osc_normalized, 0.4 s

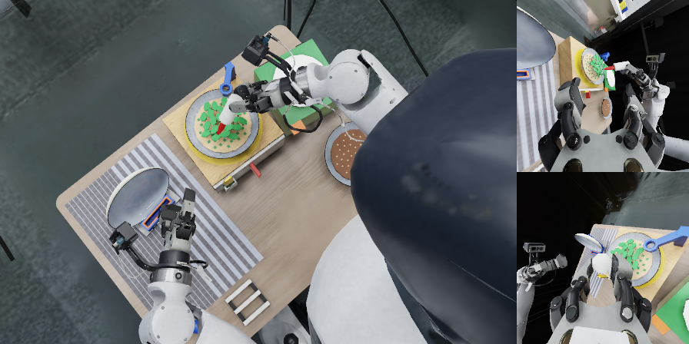R 458 -42 258, 54 73 -42, 40 -66 -64, 32. L 368 174 261, 70 -65 -29, -11 -51 85, 71. Camera 176 135 1134, 15 -13 -98, -65 -76 0

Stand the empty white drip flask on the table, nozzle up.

[-0.168, 0.060, -0.046, 0.386, 0.147, -0.148, 1.00, -0.140, -0.293, -0.069, -0.405, 0.083, 0.022, -0.15]
